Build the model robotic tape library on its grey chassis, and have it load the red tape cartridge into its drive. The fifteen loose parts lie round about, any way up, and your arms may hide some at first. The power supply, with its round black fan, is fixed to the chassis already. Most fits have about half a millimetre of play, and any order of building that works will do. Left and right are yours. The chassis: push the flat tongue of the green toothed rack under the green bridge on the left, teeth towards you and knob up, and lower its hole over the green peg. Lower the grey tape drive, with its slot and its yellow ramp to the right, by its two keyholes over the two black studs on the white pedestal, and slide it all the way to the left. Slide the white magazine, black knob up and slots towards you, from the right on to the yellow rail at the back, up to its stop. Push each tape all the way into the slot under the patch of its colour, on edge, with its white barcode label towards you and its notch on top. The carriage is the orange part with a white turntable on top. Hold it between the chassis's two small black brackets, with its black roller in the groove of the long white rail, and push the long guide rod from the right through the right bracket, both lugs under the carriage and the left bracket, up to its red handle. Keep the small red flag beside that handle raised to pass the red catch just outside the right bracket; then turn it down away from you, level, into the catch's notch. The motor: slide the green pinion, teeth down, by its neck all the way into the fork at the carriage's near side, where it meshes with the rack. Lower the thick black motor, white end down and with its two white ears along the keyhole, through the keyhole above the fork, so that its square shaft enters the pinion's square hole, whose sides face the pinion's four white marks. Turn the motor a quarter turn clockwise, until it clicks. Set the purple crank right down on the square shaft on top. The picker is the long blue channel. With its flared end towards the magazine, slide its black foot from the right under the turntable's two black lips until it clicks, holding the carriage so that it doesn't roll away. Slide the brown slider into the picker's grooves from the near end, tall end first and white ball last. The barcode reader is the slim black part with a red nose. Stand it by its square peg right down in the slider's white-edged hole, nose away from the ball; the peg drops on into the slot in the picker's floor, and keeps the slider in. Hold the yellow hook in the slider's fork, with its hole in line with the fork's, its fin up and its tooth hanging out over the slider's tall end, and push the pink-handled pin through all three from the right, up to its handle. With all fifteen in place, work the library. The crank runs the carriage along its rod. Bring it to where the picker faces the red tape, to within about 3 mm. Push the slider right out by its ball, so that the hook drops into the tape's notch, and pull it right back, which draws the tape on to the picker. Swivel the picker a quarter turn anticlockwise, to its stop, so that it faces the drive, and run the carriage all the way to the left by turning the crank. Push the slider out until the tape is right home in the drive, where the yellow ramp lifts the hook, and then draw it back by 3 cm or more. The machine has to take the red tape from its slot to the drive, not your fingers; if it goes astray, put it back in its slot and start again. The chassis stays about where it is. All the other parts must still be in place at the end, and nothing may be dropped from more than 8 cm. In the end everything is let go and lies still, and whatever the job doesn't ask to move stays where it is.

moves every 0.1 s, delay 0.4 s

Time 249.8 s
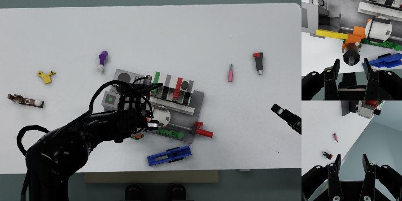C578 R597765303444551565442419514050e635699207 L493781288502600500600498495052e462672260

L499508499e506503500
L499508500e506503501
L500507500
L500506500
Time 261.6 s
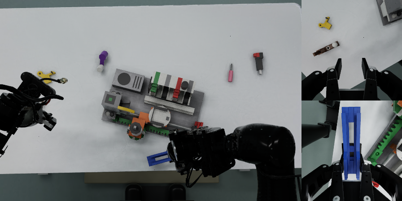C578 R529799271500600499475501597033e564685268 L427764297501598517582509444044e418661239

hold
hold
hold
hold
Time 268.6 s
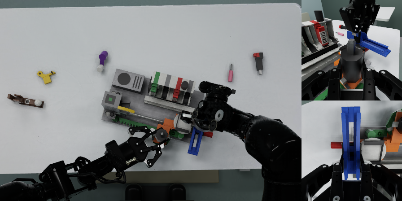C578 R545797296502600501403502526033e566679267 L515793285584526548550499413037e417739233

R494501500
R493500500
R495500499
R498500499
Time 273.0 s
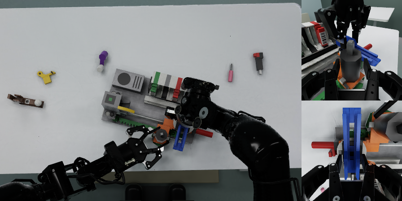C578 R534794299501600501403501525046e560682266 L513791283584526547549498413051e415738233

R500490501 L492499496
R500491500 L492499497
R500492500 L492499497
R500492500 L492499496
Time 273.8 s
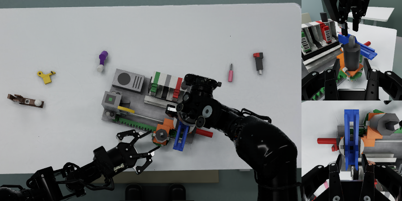C578 R534787299501600502403500525046e561676265 L507790280584526548550499413051e410735230

hold
hold
hold
hold
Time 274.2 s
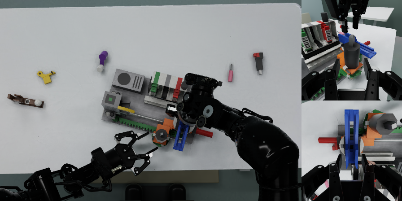C578 R534786299501600502403500525046e563674264 L506790279584526548550499413051e409733229

R510496498 L494495505498496500508
R520492496 L488491509495493499508
R537485494 L477485517491488499505
R548480492 L469481522488483500500
R555476491 L464481524488481500500
R556475491e533470480 L463484523488480500500
R555476491e530473478 L460487522488480500500
R552477492 L460487520488480499500
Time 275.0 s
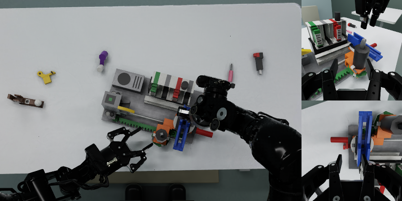C578 R548781295501600501403501525046e570667261 L498784285575533558564487424059e405729227

R545480492 L458489518489479499500
R539482493 L458489516490479499500
R531486494 L458491514489478499500
R527488496 L457490513490478498500
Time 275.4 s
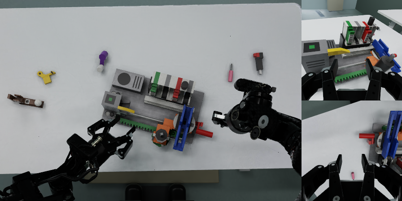C578 R571772290502600501403501524046e584657254 L482779294556545570583474451059e399721224

R520491497 L458490511491479497500
R514494498 L456491510491478497500
R507497499 L457492508491477497500
R502499500 L458492506491477496500
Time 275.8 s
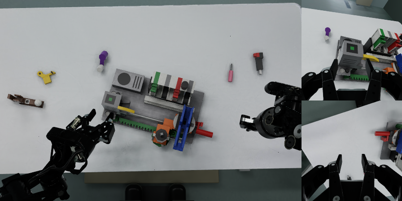C578 R585766287501600501403501525046e594653246 L465776299533556576593466485059e397715222

L460492504492477495500
L458490506494476496500e503456519
L458485509496476496500e504463514
L460484509497476495500
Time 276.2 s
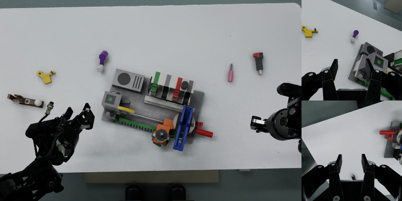C578 R589764287501600501403501525046e598652243 L447774302511567574589461522059e395708222

L462489504496475494500
L463494499495474493500e503481503
L465494500496474492500
L467493501497475492500
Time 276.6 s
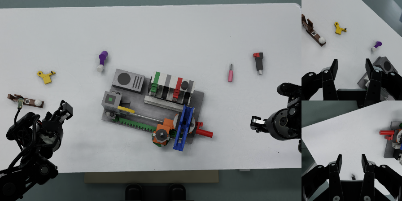C578 R589764287501600501403500525046e598652243 L431772302491575566571459557059e396695227

L469498496497474490500
L470499496498473489500
L473502496498472488500
L475504495498472487500e501495501
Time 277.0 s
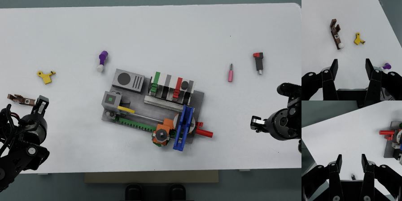C578 R589764287501600501403500525046e598652243 L417772300478582552539459582059e397690227

L478506496500473486500e501495501
L479502502502473487500
L482505502502472485500
L484509502503473484500
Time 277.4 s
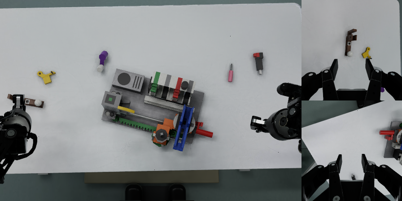C578 R589764287501600501403500525046e598652243 L406774296476589538495460592059e396689226

L485509505504474484500
L487511505504474483500
L488512508506474483500e500503501
L489513510507475483500e500503502
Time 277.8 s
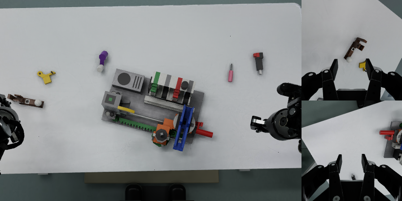C578 R589764287501600501403500525046e598652243 L400776297483593532451464579059e396689226

L489509515508477483500
L490511515508478483500
L490514512507481485500
L491515511507484487500
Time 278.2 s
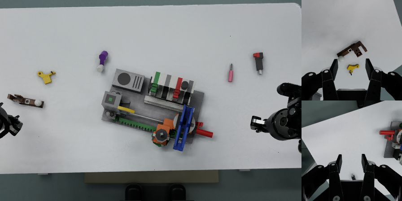C578 R589764287501600501403500525046e598652243 L396780301495594535417476551059e396692225

L493516510506488490500
L495518510504491493500
L500517509502496496500
L503516509
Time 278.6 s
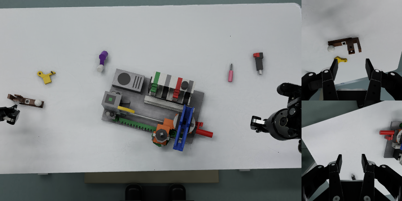C578 R589764287501600501403500525046e598652243 L392785307505589546403494523059e396696226

L504509506
L503504502
hold
hold
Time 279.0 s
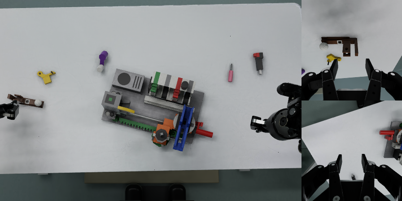C578 R589764287501600501403500525046e598652243 L390791310507587550401499516059e397701228

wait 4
L501506505
L501512508
L503514507
L503512505
L502509505
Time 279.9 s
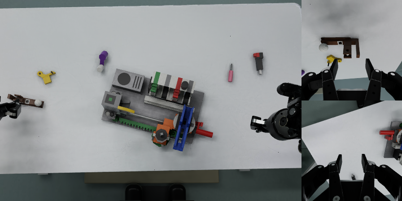C578 R589764287501600501403500525046e598652243 L391793311507586550401499515059e398704231

L502505503
L502505502
L501506503
L501507503
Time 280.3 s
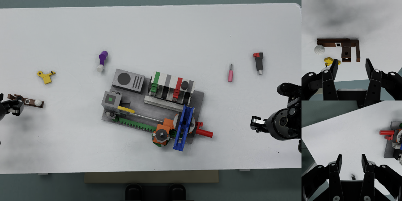C578 R589764287501600501403500525046e598652243 L391797314507586550401499516059e400707234

L501507503
L501505502
L501502501500500500460
L501501500500500500460
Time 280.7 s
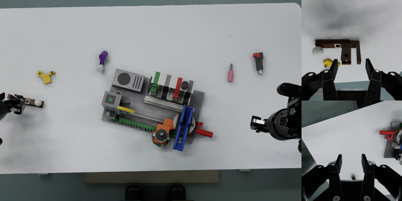C578 R589764287501600502403500525046e598652243 L392799315507586550401499516059e401709235

L500500500500500500460
L500500500500500500460
L500500500500500500460
L500500500500500500460
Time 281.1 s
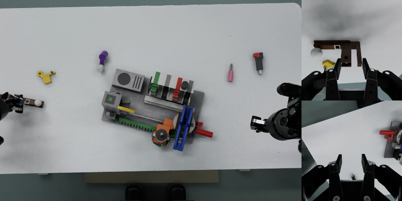C578 R589764287501600502403500525046e598652243 L392801316507586550401499516041e402710236

hold
hold
hold
hold
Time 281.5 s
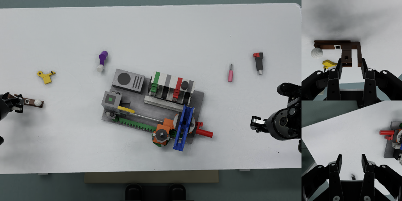C578 R589764287501600502403500525046e598652243 L392801316507586550401499516041e402709236

L500490500
L500479500
L499467502
L498462502
L498475502
L497490502
L499498501
hold
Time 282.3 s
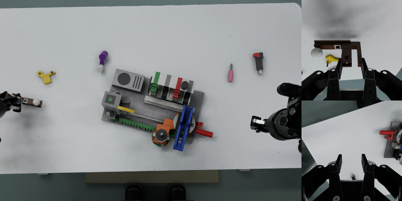C578 R589764287501600502403500525046e598652243 L393791315508587549401499516041e400705234

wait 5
L509492502500502499490
L518485505500504498490
L532475511501507498490
L542468514501510498490
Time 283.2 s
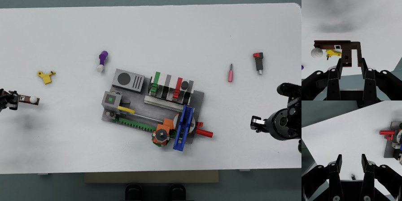C578 R589764287501600502403500525046e598652243 L392788316507586550401499516041e399702233

L551465516502512497490
L554466516502513497490
L556469513501514497490e508483513
L559470511502514497490e510482515
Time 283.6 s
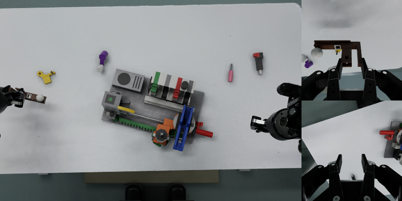C578 R589764287501600502403500525046e598652243 L404780319514587548403502525041e399699234

L560469509502515497490
L559471507502515498490
L559475503502515498490
L561476500502516498490
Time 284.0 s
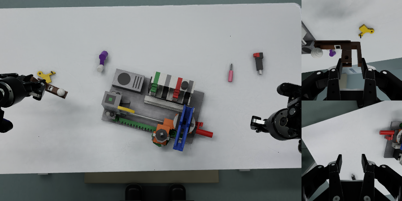C578 R589764287501600502403500525046e598652243 L426768323527585545409506542041e402693238

L560478496501516498490e517483516
L561478495501516498490e519480516
L560478493503517500490
L561482489503518499490
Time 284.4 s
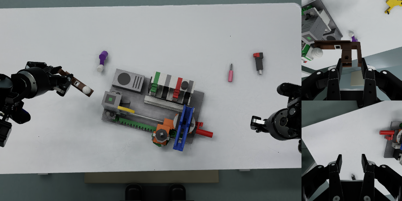C578 R589764287501600502403500525046e598652243 L449757324538583540421508560041e407688243

L559488483501518499490
L558490481501518500490e523485514
L557494477502519501490e524484513
L555495474503519501490
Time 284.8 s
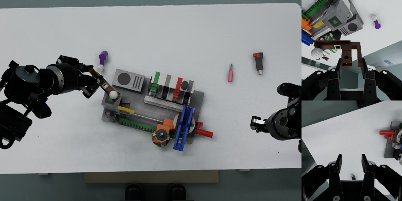C578 R589764287501600502403500525046e598652243 L472750320548582531437508577041e414683249

L552501470502519501490
L550506467501520501490
L547512464501520502490e528490511
L543516462502519502490e530490510
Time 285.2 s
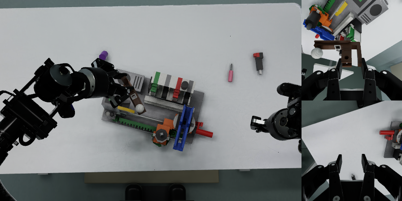C578 R589764287501600502403500525046e598652243 L494747311555581520458506591041e423679254

L537521460503519503490
L534526459502519503490
L528532459501519504490
L524536459501518504490
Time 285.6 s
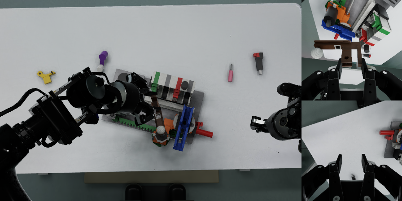C578 R589764287501600502403500525046e598652243 L512751297556582507484503599041e432677258

L518536465500514503490
L513536469500512503490e523512508
L508533479500509502490e519513506
L507530485500507502490
